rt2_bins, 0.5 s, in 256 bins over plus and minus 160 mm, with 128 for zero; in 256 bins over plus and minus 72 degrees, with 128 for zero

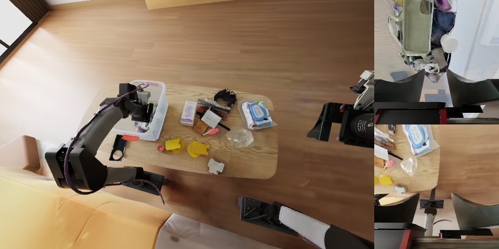R 272 -349 315, 46 1 -89, 2 -100 -1, 87. L 301 359 118, 38 1 -93, 3 -100 0, 57. Camera 54 -2 728, 38 19 -90, 23 -97 -11

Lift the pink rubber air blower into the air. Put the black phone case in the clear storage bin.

0 140 191 88 119 138 174 0 100 155 191 127 130 130 86
